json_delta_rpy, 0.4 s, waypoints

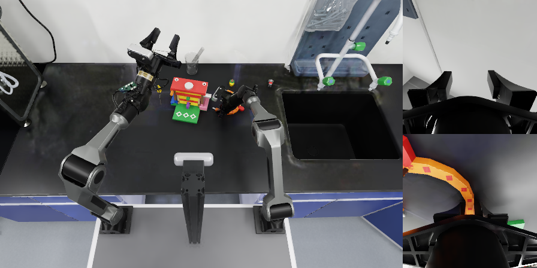R 531 -133 19, 25 43 -87, -87 50 0, 12. L 450 81 522, 81 -41 42, 45 89 0, 57. Camera -199 -12 1038, 50 -2 -87, -1 -100 2

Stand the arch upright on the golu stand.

{"right": {"position": {"x": 0.1, "y": 1.0, "z": 23.0}, "rotation": {"roll": 0.2, "pitch": 0.1, "yaw": -0.5}, "grip": 0.00}, "left": {"position": {"x": 0.0, "y": -0.1, "z": 0.0}, "rotation": {"roll": 0.0, "pitch": -0.1, "yaw": 0.0}}}
